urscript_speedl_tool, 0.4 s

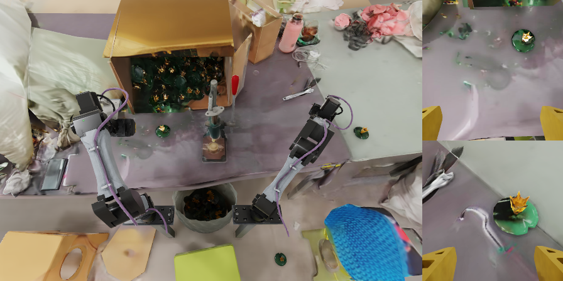R 583 916 695, 47 52 71, 84 -1 -54, 59. L -336 717 458, -1 85 52, 100 0 2, 75. Camera 1002, 1 87 49, 100 -1 0

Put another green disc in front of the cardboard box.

speedl(in_tool([0.026, 0.026, 0.048, -0.05, 0.01, 0.05]), a=5) # right
rq_move(89) # right
speedl(in_tool([0.000, 0.000, 0.000, 0.00, 0.00, 0.00]), a=5) # left
rq_move(49) # left
